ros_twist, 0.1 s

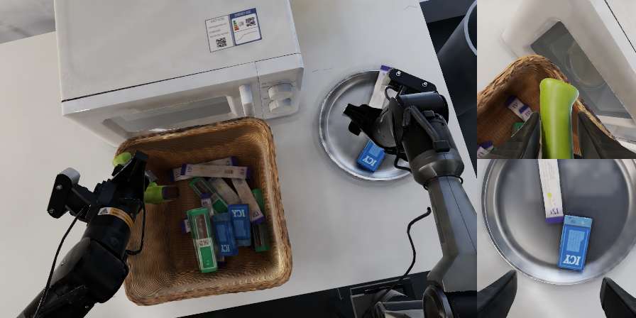R 323 -326 139, 12 -4 -99, -63 -77 -5, 73. L 309 116 256, 67 -3 -74, 57 -62 54, 31. Camera 158 -104 889, 22 6 -97, -16 -98 -10

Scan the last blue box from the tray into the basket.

right_twist: {linear: {x: 0.010, y: -0.026, z: -0.024}, angular: {x: 0.00, y: 0.06, z: -0.08}}
right_gripper: {position: 0.074}
left_twist: {linear: {x: 0.000, y: 0.000, z: 0.000}, angular: {x: 0.00, y: 0.00, z: 0.00}}
left_gripper: {position: 0.000}
